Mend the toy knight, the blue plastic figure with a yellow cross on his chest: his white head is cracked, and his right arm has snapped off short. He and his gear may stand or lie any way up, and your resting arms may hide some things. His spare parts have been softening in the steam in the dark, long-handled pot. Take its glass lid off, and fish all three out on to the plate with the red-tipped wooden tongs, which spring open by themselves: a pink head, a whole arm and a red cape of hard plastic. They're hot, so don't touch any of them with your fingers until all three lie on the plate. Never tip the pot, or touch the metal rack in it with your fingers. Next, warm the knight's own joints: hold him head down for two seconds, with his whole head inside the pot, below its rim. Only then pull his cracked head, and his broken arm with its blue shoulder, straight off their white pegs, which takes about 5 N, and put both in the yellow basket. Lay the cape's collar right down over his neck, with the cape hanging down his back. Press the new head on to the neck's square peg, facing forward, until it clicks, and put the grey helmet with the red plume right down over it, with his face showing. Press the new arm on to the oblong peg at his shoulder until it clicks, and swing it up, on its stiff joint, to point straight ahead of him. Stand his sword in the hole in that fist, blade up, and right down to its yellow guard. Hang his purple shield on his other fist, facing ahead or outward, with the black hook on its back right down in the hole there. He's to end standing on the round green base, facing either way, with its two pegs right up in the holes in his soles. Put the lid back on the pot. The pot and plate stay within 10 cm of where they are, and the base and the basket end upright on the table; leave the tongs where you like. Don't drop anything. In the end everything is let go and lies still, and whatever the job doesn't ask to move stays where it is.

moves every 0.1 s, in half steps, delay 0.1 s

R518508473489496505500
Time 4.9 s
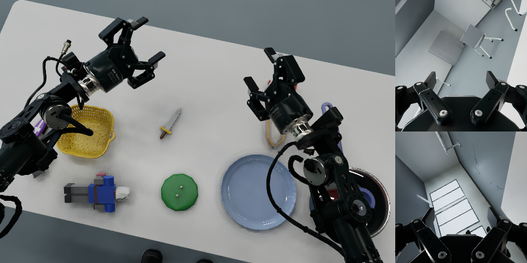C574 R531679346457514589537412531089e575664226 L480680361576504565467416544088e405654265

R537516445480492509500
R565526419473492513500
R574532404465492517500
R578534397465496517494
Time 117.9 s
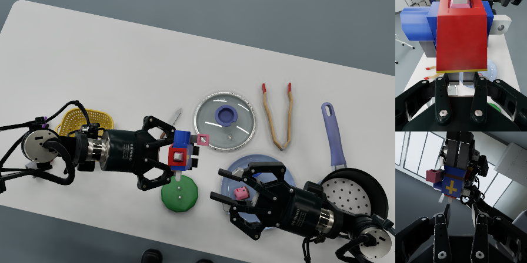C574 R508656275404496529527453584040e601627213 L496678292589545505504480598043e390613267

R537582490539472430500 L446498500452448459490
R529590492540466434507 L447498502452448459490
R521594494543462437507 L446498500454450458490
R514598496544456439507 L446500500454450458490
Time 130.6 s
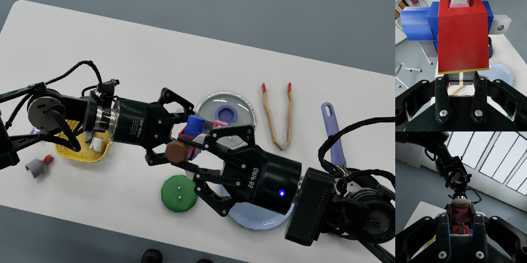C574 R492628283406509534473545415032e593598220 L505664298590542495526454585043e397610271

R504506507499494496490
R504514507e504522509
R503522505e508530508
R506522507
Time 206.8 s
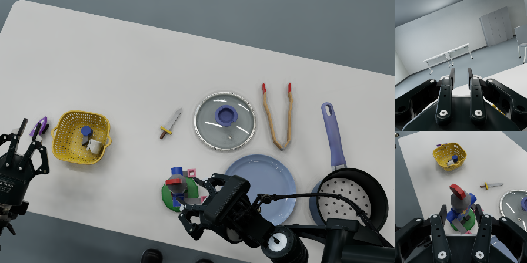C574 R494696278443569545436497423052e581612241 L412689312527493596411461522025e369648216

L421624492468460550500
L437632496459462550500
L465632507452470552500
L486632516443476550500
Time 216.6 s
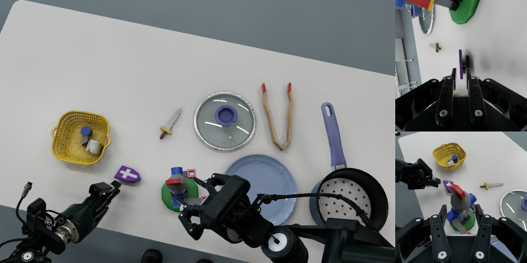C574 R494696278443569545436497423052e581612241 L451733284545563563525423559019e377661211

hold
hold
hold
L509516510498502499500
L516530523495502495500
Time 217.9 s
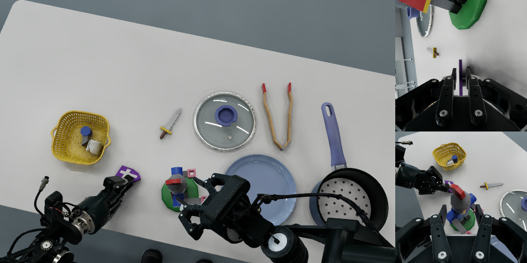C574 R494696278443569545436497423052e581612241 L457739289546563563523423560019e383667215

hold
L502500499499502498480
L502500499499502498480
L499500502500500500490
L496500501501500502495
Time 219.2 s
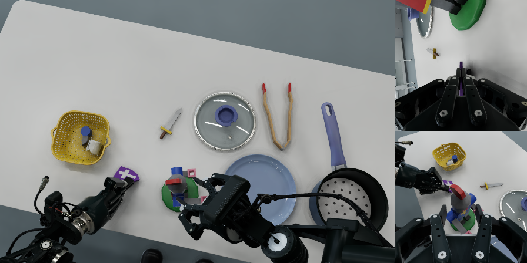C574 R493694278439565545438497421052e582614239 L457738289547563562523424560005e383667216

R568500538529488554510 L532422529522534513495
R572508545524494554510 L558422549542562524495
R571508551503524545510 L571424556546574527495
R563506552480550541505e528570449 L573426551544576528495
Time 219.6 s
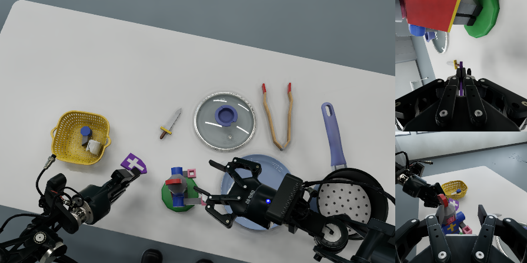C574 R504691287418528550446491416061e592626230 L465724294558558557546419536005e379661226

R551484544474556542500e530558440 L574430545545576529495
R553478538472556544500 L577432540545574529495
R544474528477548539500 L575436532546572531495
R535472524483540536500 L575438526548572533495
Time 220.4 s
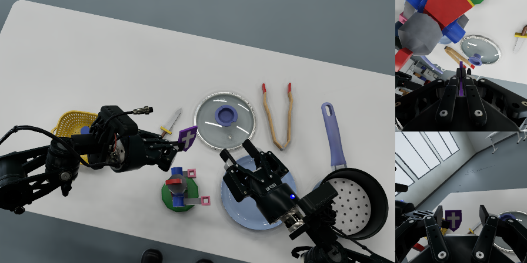C574 R518684300445513582425448458065e597641216 L492702305570567525560464428005e390645261

L545452513565552541495
Re503520479 L542454512566550540495
Re502524475 L538460511568546540495
R504506499 L536464509570544537495
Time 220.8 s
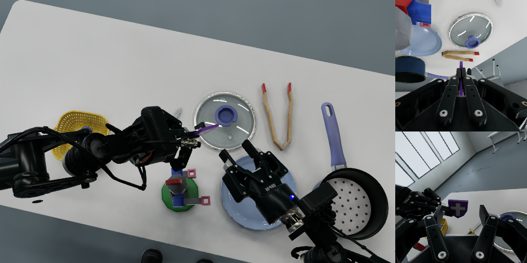C574 R518684299445513582425448458065e598642215 L500693309559573535532518407005e400635271

L533468502571544535495
L532472496573544534495
Re500516484 L523486492542526520495
Re500516484 L512496491512508505495
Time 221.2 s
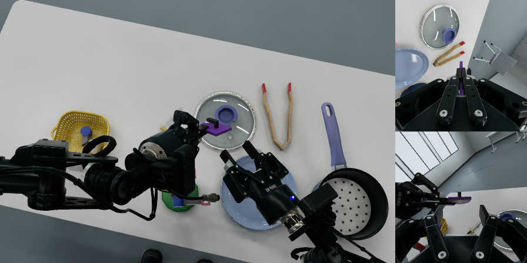C574 R518684299445513582425448459065e598644213 L505688310554565553498564423005e409627276

R502504499 Le505488503
L503500495e504488501
L505496497
L505498497
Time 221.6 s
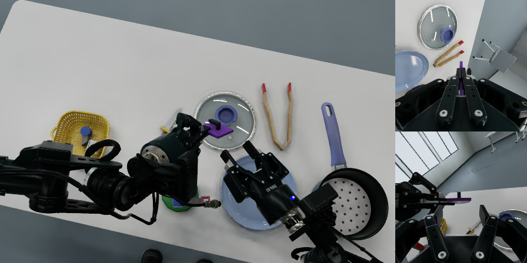C574 R518684299445514582425448459065e598645212 L506687309554564554496566425005e410626276

hold
hold
hold
hold
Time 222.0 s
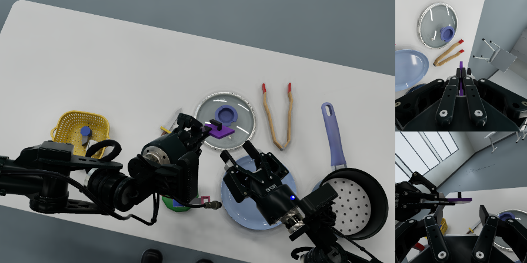C574 R518684299445514582425448459065e597646212 L506687309554564554495566425005e410626277

hold
R490506517499494502500
R479510537499490502500
R480506541501492502500
R481502532501494502500
R487502522
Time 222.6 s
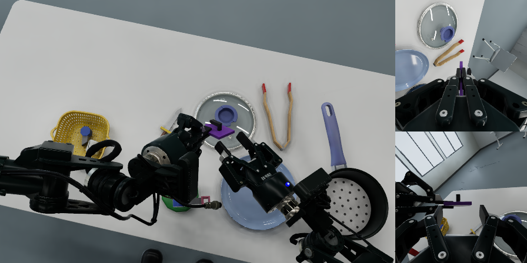C574 R515686305440514579428446455065e595648216 L506687309554564554495566425005e411626277

R488498516e489516507
R492498508e494512500
hold
R500502500500500500460
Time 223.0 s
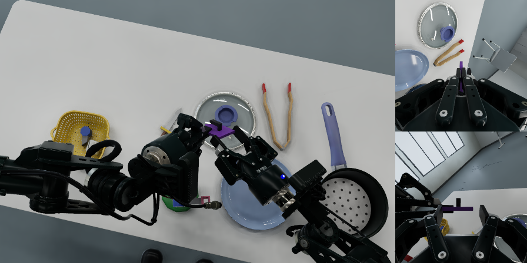C574 R513686308440513579429446455065e593650217 L506687309554564554495566425005e411626277

R500500500500500500460
R504502501500500500460
R507504502500502500460
R507504502500502500460
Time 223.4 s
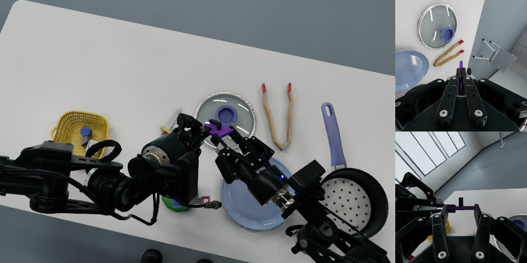C574 R512686307439513578430446453048e593650217 L506687309554564554495567425006e411626277

R507502502500502500460
R507502502
R507502502
R505502505
R505502503
R505502503
R505502503
R505502503
R505502503
R505502503
R505502503
R505502503
R505502503
R505502503
R505502503 L500500500500502500514
R505502503 L500500500500502500514
R505502503 L498500501500500500511
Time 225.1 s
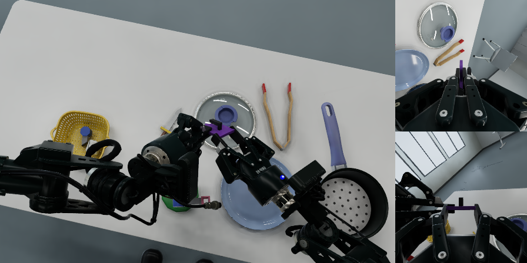C574 R513686308440513579429446454048e593650217 L507687309555564553495566425012e410625277

R495496497 L495502505
R497496497 L495502505
R498498499 L497502503
L497502503
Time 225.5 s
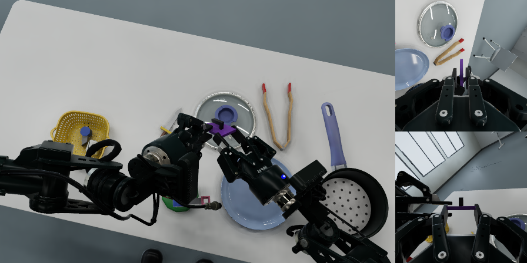C574 R513686308440513579429446454048e593650217 L507687309555564553495566425018e410625277

L497502503
hold
hold
hold
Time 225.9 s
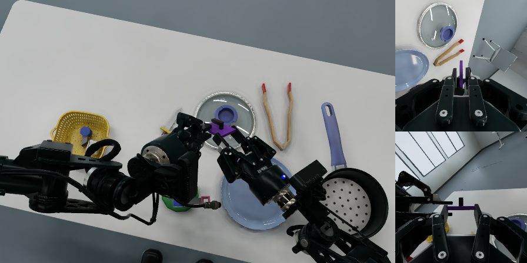C574 R513686308440513579429446454048e593650217 L506687309555564554495566425018e410625276

hold
L488484487
L474468472
R481516499484486471490 L460434475500496500500
R465534499469472444490 L451414486500492500500
R469512500475464428490 L446398516500484500500e462418481
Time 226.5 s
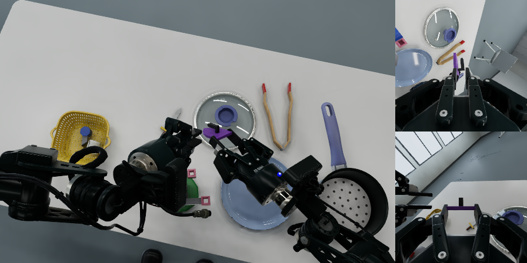C574 R511691307437529572425452454048e593646221 L500680304553566554496565424018e405621275

R477502498480460425490 L442396538499476502500e472406479
R475494492482456424490 L447402572501470504500
R479494491482456424490 L455422586499468502500
R480492487481452428490 L462456576497472503500
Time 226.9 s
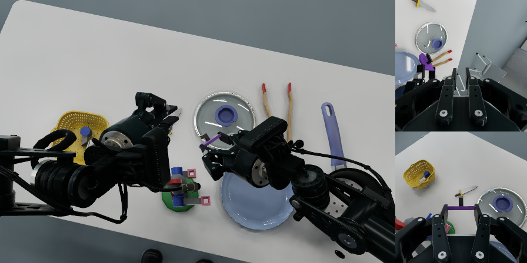C574 R507695304448573545423484438048e586629236 L488663313541569560508562422018e400607272

R479494483480448431490 L468480558497478503500e513458493
R481498474483438442490 L484496527498488501500e513458493
R478502464481428453490 L499492511
R487516458493426489490e445448512 L502494499
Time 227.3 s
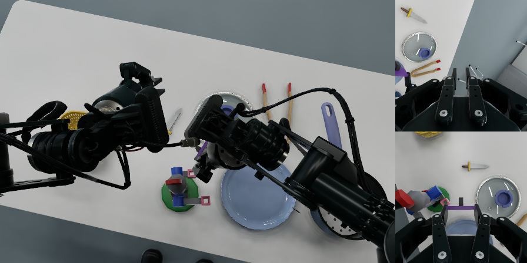C574 R503696298473595517451501413048e568616249 L483659323532571563518561423018e401600270

R485522458503422526490e509484494 L503498497
R504536468505448534490 Le510468491
R510546483504474532490 Le511460489
R506532490500490516490 L501494502
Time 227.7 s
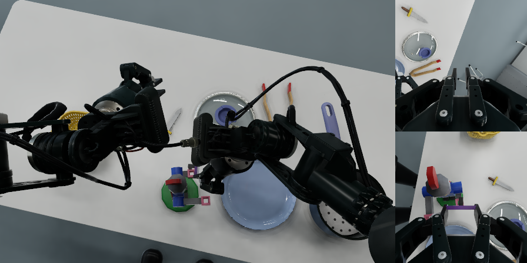C574 R500702291455589503495501400048e565613250 L483659323532571563518561423018e402598270

R509514496
hold
hold
hold
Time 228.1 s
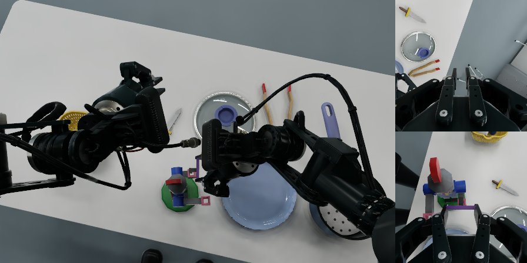C574 R500704290451587501497500400048e568617249 L483659323532570563517561423018e402596269

hold
hold
hold
hold
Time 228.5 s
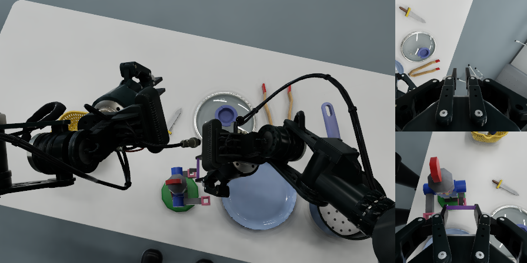C574 R501704290451587501497500400048e568617249 L483659323532570563518561423018e403595269

hold
R505504503504500499490
R507508504505502497490
R506520500
R502528499
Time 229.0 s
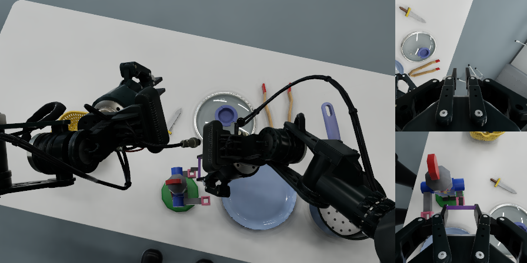C574 R502705291452588504496502400048e568617249 L483659323532570563518561423018e403595269

R498528499e484504508
R493524498e480500509
R494522502
R494522502
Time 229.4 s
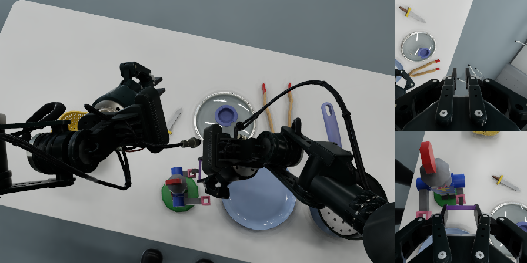C574 R502710291452588504496502400048e566618250 L483659323532570563518561423018e403595269

R498522499
R499516498
R500514500
R498514501e487500506
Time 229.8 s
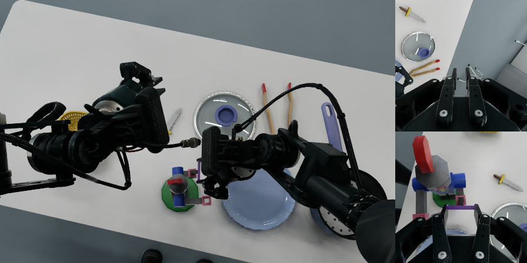C574 R501714291452588504496502400048e565620251 L483659323532570563518561423018e403595269

R500518500e485500506
R498514501
R498508501
hold
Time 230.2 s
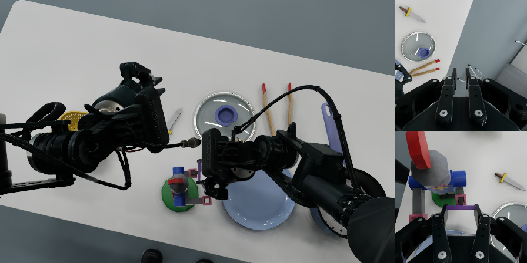C574 R501716290452588504496502400048e563620251 L483659323532570563518561423018e403595269

hold
hold
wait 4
R500500500500498500514
R500500500500498500512
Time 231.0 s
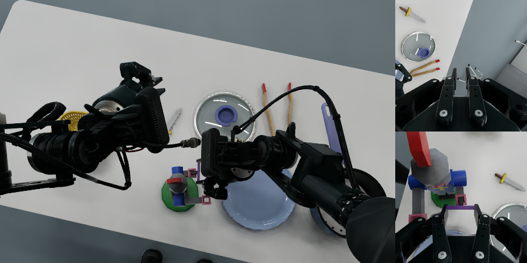C574 R501717291452588504496503400048e563620251 L483659323532570563518561423018e403595269

R499500498500500500510
hold
hold
hold
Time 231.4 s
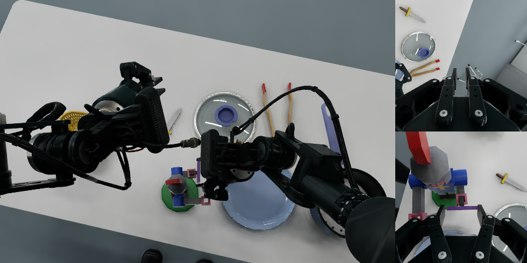C574 R501717290452588504497502400058e563620251 L483659323532570563518561423018e403595269

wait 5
R510484499 L498530501491490498505
R518468499 L496562499482478494505
R521462501 L492596500473466493513
R518464499 L491614498466458490511e546530525
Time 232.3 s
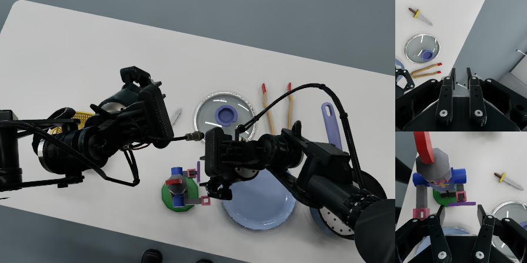C574 R503713290452588504497502400058e565618250 L482667323527575560528554420024e406598271

R512478499 L489624497462456489516e552530524
R504492501 L485620500464456491511
Re488488503 L487622499465456493515
Re486486504 L487628499465458493510
